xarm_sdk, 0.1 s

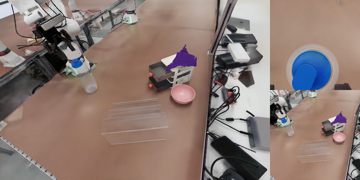R 205 -162 293, 31 3 -95, 7 -100 -1, 64. Camera 832 -552 638, -34 56 -75, 91 39 -12
arm.set_servo_cartesian([205.4, -161.8, 292.5, -179.5, -18.1, 4.0])
arm.set_gripper_position(850)

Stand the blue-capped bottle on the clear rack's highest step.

arm.set_servo_cartesian([191.0, -168.5, 292.5, -180.2, -17.7, 2.1])
